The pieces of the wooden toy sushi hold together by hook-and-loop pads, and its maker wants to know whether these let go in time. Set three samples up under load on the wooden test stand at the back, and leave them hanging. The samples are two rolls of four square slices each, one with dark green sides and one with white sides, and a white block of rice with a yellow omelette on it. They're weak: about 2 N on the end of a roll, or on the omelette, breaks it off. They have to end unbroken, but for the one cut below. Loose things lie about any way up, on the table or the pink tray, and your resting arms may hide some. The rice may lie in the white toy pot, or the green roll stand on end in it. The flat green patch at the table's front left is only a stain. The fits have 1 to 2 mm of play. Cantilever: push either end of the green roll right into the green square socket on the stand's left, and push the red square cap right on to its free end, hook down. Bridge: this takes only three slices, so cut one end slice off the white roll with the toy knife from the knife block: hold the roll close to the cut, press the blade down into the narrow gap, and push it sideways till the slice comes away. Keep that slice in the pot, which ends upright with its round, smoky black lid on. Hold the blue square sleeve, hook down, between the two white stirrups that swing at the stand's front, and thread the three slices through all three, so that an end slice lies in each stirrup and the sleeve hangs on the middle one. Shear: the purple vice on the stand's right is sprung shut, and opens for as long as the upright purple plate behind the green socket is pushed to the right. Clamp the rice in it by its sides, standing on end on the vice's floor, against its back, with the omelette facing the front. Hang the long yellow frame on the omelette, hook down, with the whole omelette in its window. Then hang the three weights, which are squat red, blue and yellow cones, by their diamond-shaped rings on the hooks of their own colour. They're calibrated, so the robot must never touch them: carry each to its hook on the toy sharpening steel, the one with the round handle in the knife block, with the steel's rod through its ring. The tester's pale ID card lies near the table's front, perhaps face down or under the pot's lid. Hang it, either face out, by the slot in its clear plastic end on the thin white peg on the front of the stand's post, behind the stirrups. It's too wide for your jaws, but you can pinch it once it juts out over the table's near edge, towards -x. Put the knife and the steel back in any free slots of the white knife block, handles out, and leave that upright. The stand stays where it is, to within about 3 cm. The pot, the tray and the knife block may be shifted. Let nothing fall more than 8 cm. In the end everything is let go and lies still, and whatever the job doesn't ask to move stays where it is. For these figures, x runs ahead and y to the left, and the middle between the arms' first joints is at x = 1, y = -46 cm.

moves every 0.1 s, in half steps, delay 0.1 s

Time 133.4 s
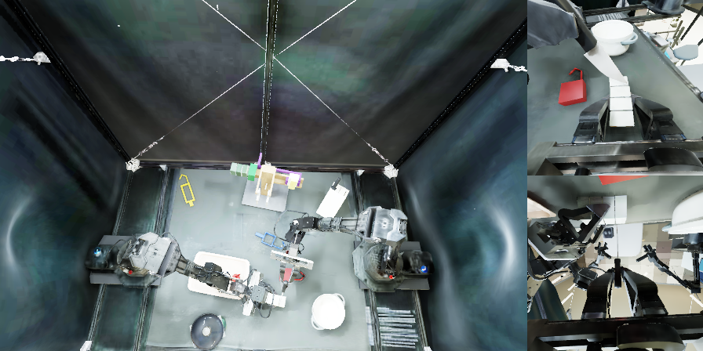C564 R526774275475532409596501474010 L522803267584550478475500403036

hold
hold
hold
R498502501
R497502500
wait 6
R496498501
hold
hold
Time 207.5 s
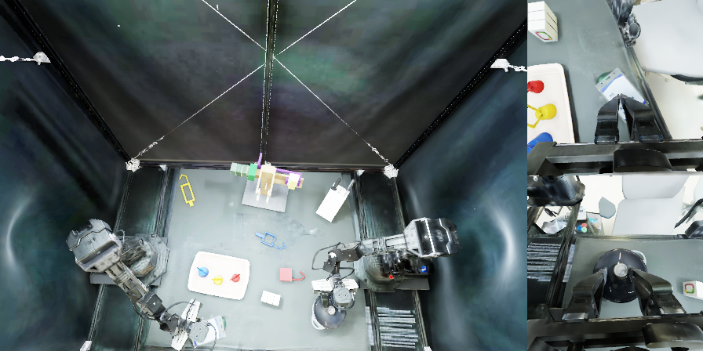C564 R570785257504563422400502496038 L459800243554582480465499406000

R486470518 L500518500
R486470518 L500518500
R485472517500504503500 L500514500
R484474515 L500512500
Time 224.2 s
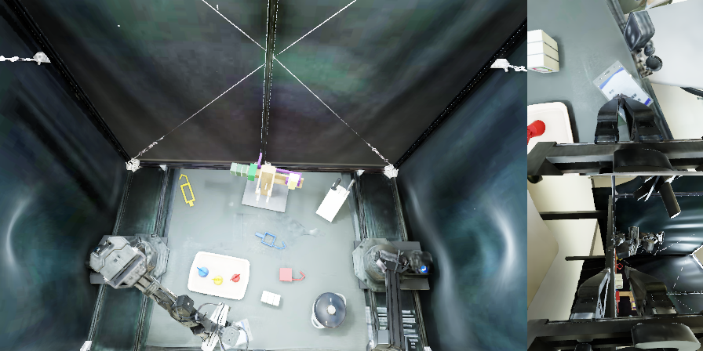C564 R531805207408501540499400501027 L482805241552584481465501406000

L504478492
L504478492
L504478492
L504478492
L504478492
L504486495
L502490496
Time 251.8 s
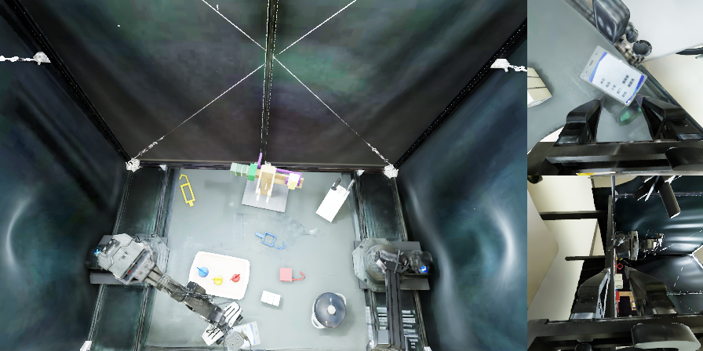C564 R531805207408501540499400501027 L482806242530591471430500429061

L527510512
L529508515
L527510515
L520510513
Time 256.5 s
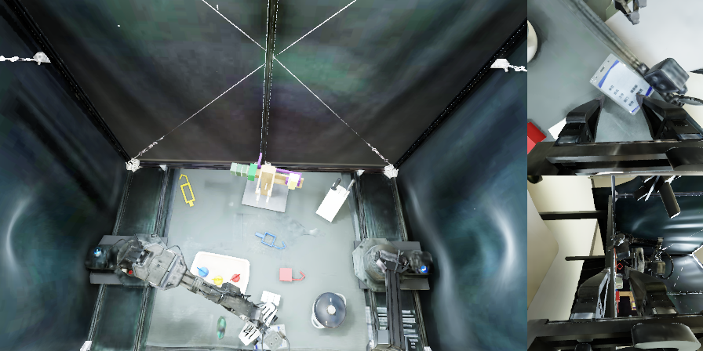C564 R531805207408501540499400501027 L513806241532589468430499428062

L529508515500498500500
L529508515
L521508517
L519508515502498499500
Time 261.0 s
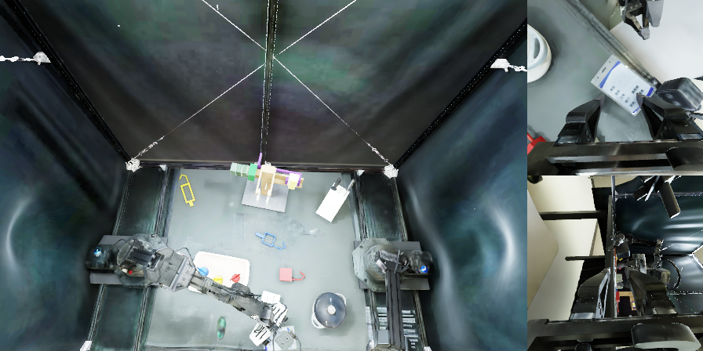C564 R531805207408501540499400501027 L522806240534588466430499428062

L532508518500500497500
L532508518
L532508518
L530508520500498500500
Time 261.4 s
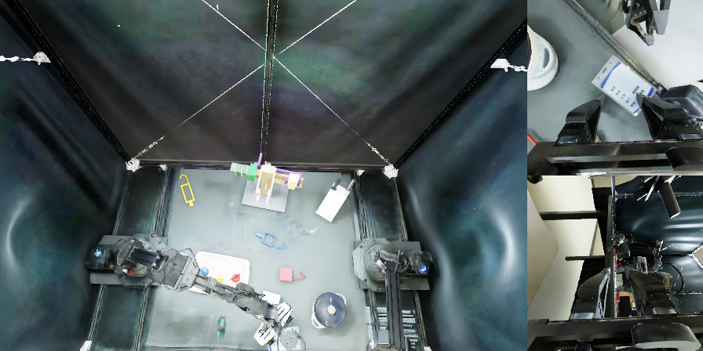C564 R531805207408501540499400501027 L527806240535587465430499429062

L530508520
L529508515500498497500
L530508512
L525508506
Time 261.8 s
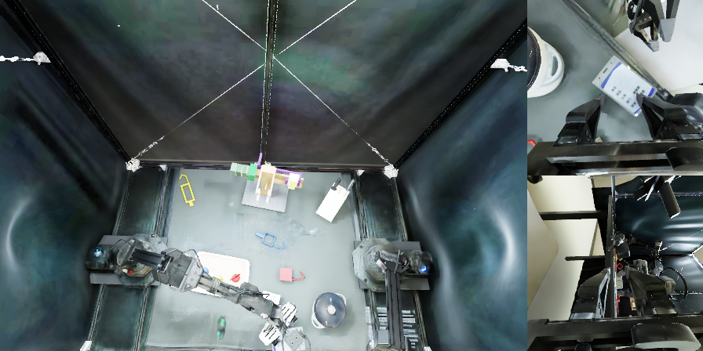C564 R531805207408501540499400501027 L531806240536586464430499428062

L524508502500498500500
L522510499
L521508494
L513510490500498500500
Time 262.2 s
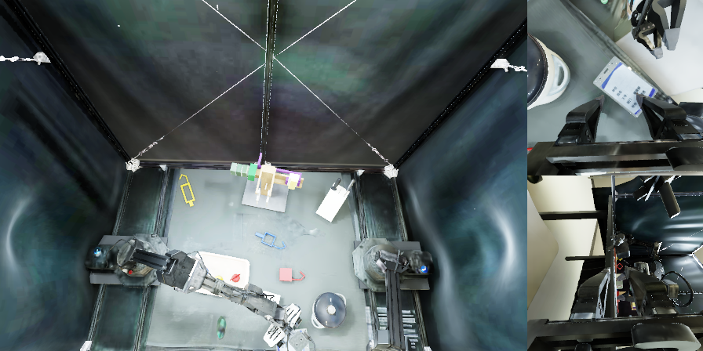C564 R531805207408501540499400501027 L535806238537586464430500428062

L508508484
L507508482
L505508476
L499508478
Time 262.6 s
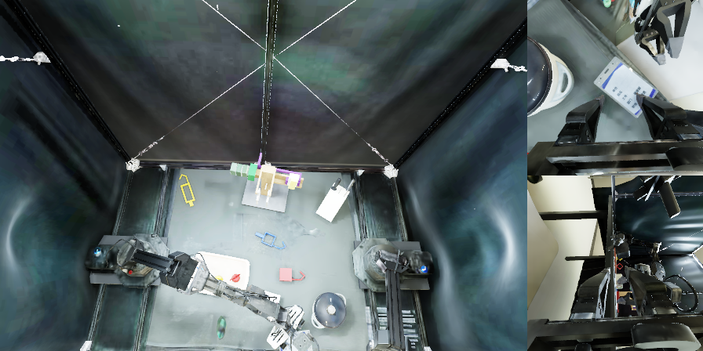C564 R531805207408501540499400501027 L538806237538585464432500427062

L495508476502504499500
L494508472
L494508469
L493508468
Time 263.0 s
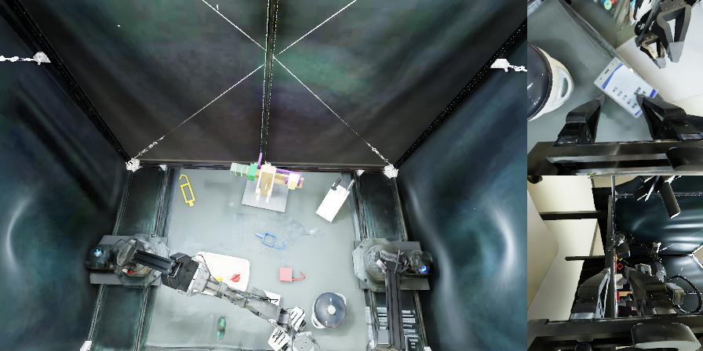C564 R531804207408501540499400501027 L539806236539585464432500427062

L492508466
L490510467
L488508471
L486510475
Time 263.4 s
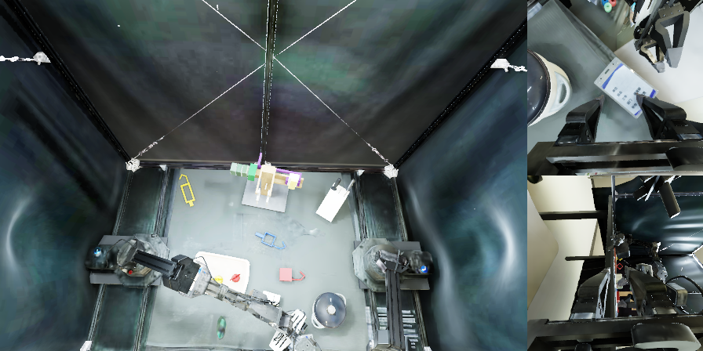C564 R531804207408501540499400501027 L540806234540584464432501426062

L486508478
L483510478
L485508477
L485508477
L485508477
L485508477
L485508477
L485508477
L485508477
L485508477
L485508477
L485508477
L485508474
L482508471
L482508466
L482508463
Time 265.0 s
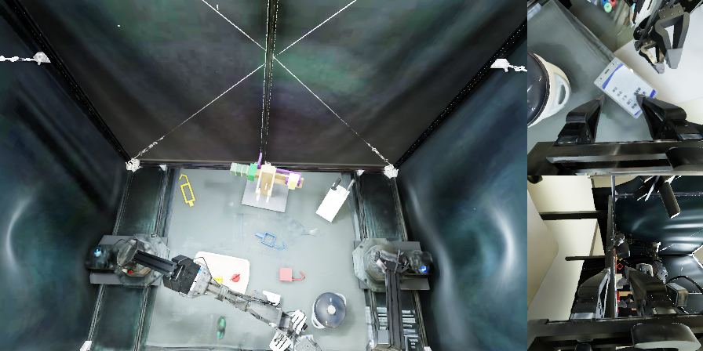C564 R531804207408501540499400501026 L540806233540584464433501426062

L481508462
L478510461
L478510461
L477510460500506503500
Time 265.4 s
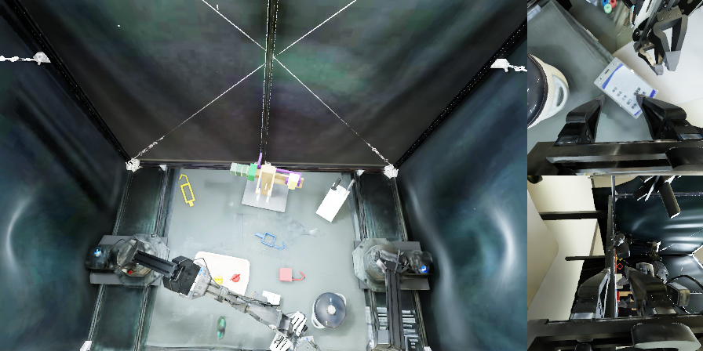C564 R531804207408501540499400501026 L540806232540584464433501426062

L477508460500506503500
L478510464500506503500
L479510466500506503500
L477510467502506503500
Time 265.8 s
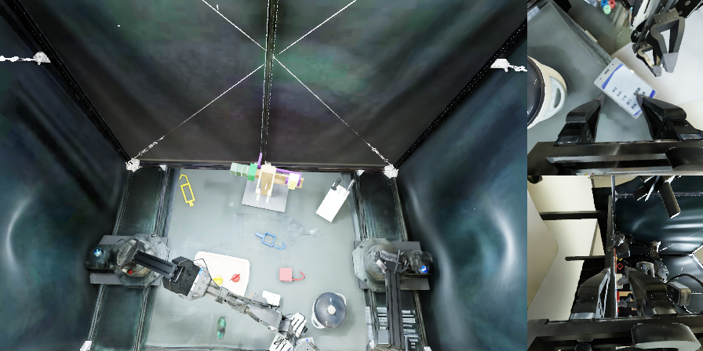C564 R531804207408501540499400501026 L540806231541584464433500426062

L480508470502506503500
L478508469502506503500
L480510470501506504500
L478508469500506503500
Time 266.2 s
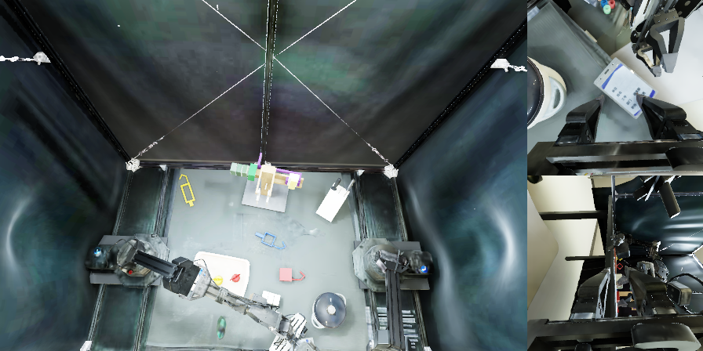C564 R531804207408501540499400501026 L540806231541584464433501426062

L480508470500506503500
L480508470501506502500
L478510471502506503500
L479510473502506503500
L479510473502506503500
L481510475501506504500
L481510475502506503500
L481508475500506503500
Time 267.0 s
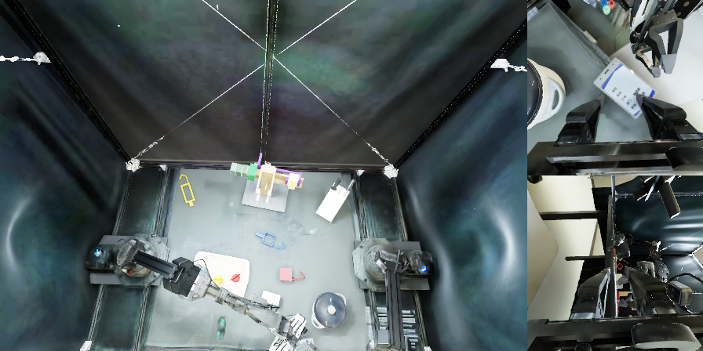C564 R531804207408501540499400501026 L540806230541584464433500426062

L481510475501506502500
L479510476502506503500
L479508476502504503500
L480508477
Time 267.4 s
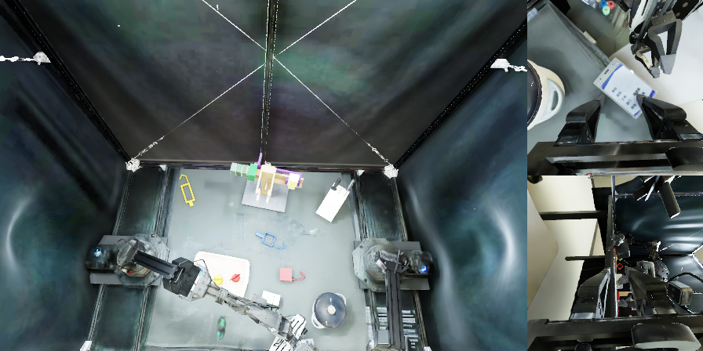C564 R531804207408501540499400501026 L540806230541584464433501426062

L480508477502506503500
L479508476502506503500
L479510476501506504500
L479508476501506504500
L479510476501506504500
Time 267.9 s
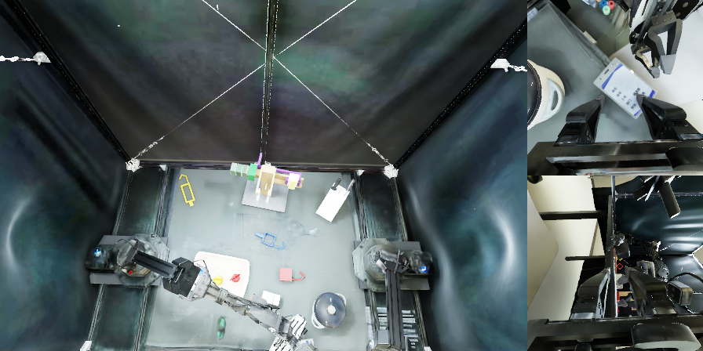C564 R531804207408501540499400501026 L540806230541584464433500426062

L480510477502506503500
L480510477502506503500
L480510477502506503500
R500502513500508500500 L480510477502506503500
R498504524500514500500 L480510477502506503500
R499506531500518500500 L480510477502506503500
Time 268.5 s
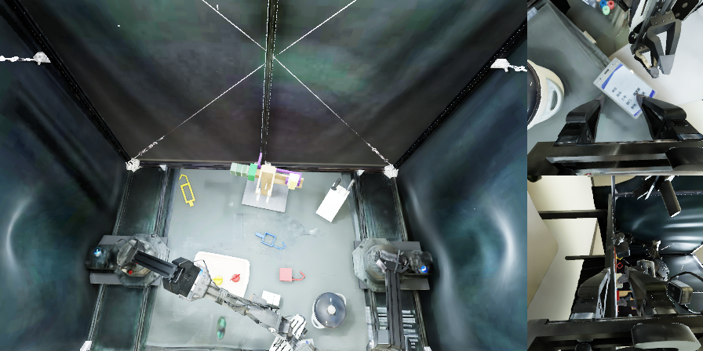C564 R532804208409501542499400501026 L540806230540584464433500426062

R496512534500520500500 L480510477502506503500
R495512526502514499500 L480510477502506503500
R494512525502510499500 L480510477502506503500
R497512522502508499500 L480510477502506503500
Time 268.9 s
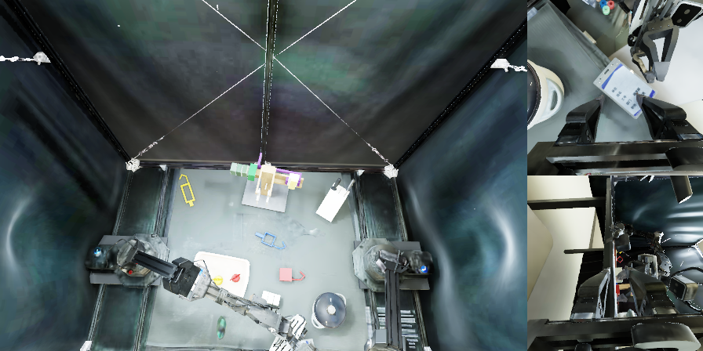C564 R531804212413501550500400502026 L540806230540584464433500426062

R499512518502506499500 L480510477502506503500
R496512521 L480510477502506503500
R497510522 L480510477502506503500
R499510521 L480510477502506503500
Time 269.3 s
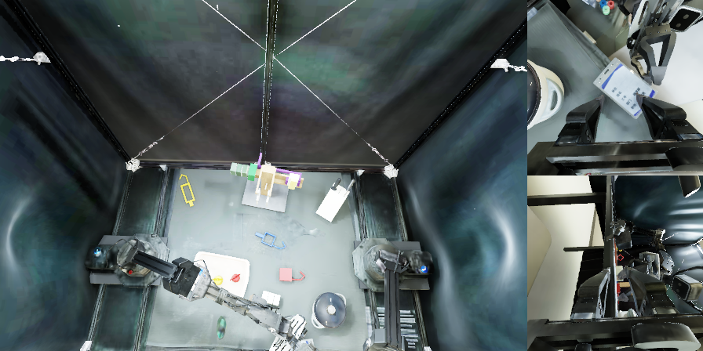C564 R531805214415502552499400502026 L540806230540584464433500426062

R496506521 L480510477502506503500
R495502519 L480510477502506503500
R495498514 L480510477502506503500
R496496508 L480510477502506503500
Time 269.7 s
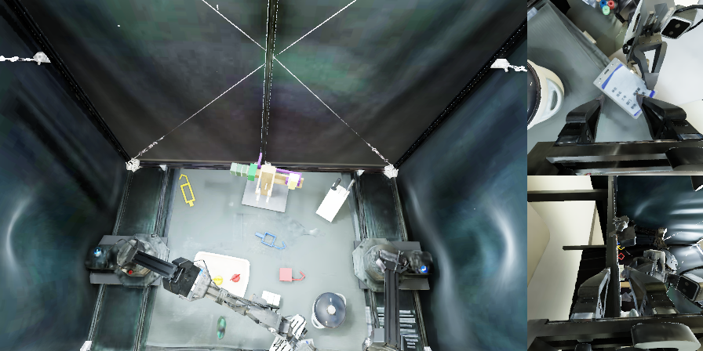C564 R531807217415501552499400501026 L540806230541584464433500426062

R498496504 L480510477502506503500
R497494502 L480510477502506503500
R497494502 L480510477502506503500
R497494502 L480510477502506503500
R497494502 L480510477502506503500
R497494502 L480510477502506503500
R497496502 L480510477502506503500
L480510477502506503500
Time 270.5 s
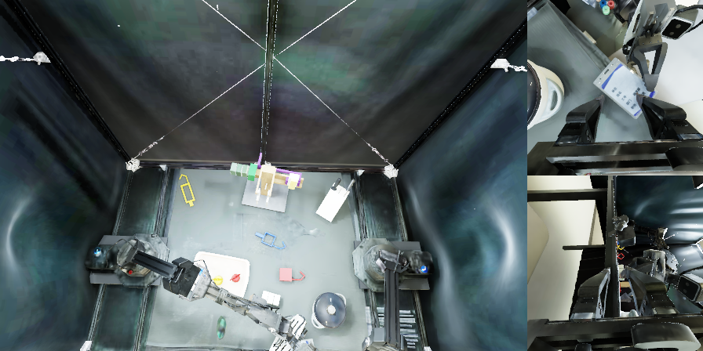C564 R531806218415501552499400501026 L540806230541584464433500426062

L480510477502506503500
L480510477502506503500
L480510477502506503500
L481510479502506503500
L480510477502506503500
R500500500500500500474 L480510477502506503500
R500500500500500500474 L481510479502506503500
R500500500500500500488 L481510479502506503500
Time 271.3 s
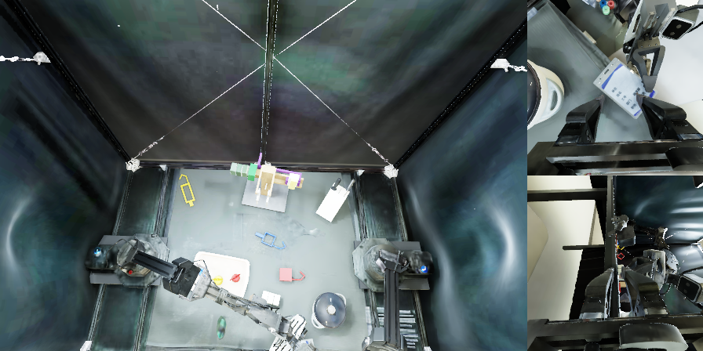C564 R530806218415502553499400501007 L540806230541584464433500426062

L481510479502506503500
L481510479502506503500
L481510479502506503500
L485506484502506503500
L489500489
L493498490501506502500
L498494497
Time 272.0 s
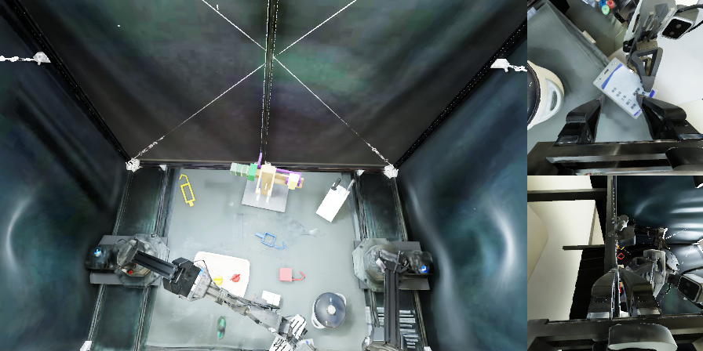C564 R530806218415502553499400501002 L540806230540584464432500426062

L496486501
L495474504
L490462507
L487450510
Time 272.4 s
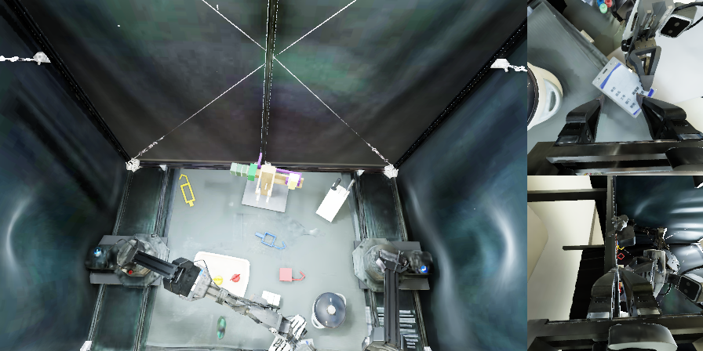C564 R530806218415501553499400501002 L539806230538585463431500427062

L479438516
L479430521
L491428517497498492500
L497426515496498491500
